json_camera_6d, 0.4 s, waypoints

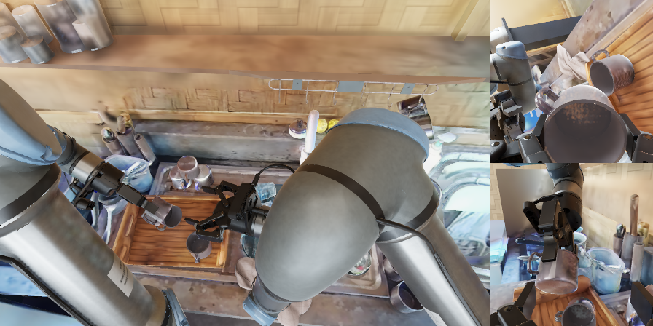R -125 101 725, -91 -18 37, 36 -77 52, 87. L -237 124 769, 81 57 15, -28 15 95, 66. Camera 870, -5 -58 -82
{"right": {"position": [-0.125, 0.101, 0.725], "rotation": [-0.193, -0.610, -0.768, 0.360, -0.772, 0.523], "gripper": 0.087}, "left": {"position": [-0.237, 0.124, 0.769], "rotation": [-0.518, 0.808, -0.281, -0.282, 0.148, 0.948], "gripper": 0.066}}

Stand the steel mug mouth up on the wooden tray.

{"right": {"position": [-0.092, 0.095, 0.713], "rotation": [-0.191, -0.608, -0.771, 0.359, -0.774, 0.521], "gripper": 0.088}, "left": {"position": [-0.267, 0.160, 0.787], "rotation": [-0.667, 0.702, -0.249, -0.522, -0.202, 0.829], "gripper": 0.036}}
